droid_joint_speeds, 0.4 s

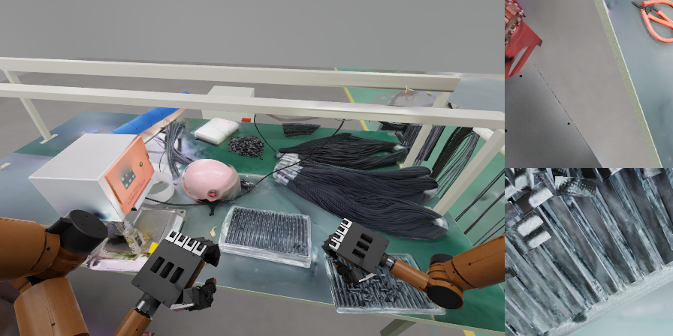R joints 130 -46 -25 69 -93 -73 -28, 514 -307 13, 15 3 -99, -95 -26 -16, 15, tips -98 -83 139, -85 -97 137, -57 -108 137, -38 -90 42, -19 -109 35. L joints -123 -91 20 99 73 -111 85, 397 115 159, 17 -37 -92, 98 17 11, 41, tips -94 77 146, -98 118 149, -73 135 148, -37 90 43, -18 109 35. Torso joints 583. Base. Head 0 39. Camera 95 -1 787, 78 0 -63, 0 -100 0

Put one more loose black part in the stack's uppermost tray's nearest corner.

[0.36, 0.10, -0.32, -0.40, -0.69, -0.11, 0.81, 0.91, -0.002, 0.000, 0.000, 0.000, 0.000, 0.000, 0.000, 0.000, 0.000, 0.000, 0.000, 0.000, 0.000, 0.000, 0.000, 0.00, 0.00, 0.00, 0.00, 0.00, 0.00, 0.00, 0.74, 0.000, 0.000, 0.000, 0.000, 0.000, 0.000, 0.000, 0.000, 0.000, 0.000, 0.000, 0.000, 0.000, 0.000, 0.000, 0.000, 0.000, 0.000, 0.002, 0.00, 0.00]
